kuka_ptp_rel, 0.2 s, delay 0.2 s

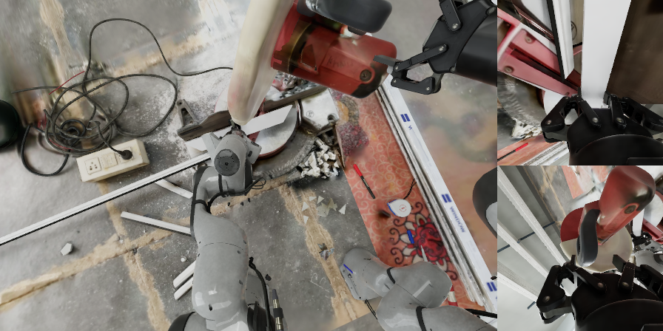R joints 32 -10 -19 -86 10 131 -76, 637 -117 749, 75 34 -56, -65 27 -71, 88. L joints 14 17 -24 -122 1 168 77, 681 134 194, 47 -18 -86, 88 11 46, 54. Camera 440 156 1068, 11 -3 -99, -23 -97 0

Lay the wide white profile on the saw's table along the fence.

R: PTP_REL {A1 -0.06, A2 0.17, A3 0.01, A4 0.28, A5 -0.04, A6 -0.33, A7 0.16}
L: PTP_REL {A1 -0.18, A2 0.04, A3 0.18, A4 0.24, A5 0.18, A6 -0.47, A7 -0.09}
L: GRIP(14.4)
